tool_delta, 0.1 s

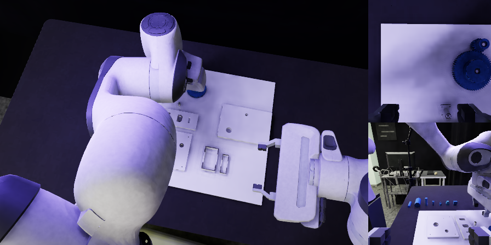R 164 596 110, -93 31 20, 21 0 98, 77. L -38 739 373, 5 100 1, 98 -4 -22, 58. Camera 807, 0 94 33, 100 0 0

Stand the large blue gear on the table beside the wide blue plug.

R500500500500500500501 L516532502505498498500
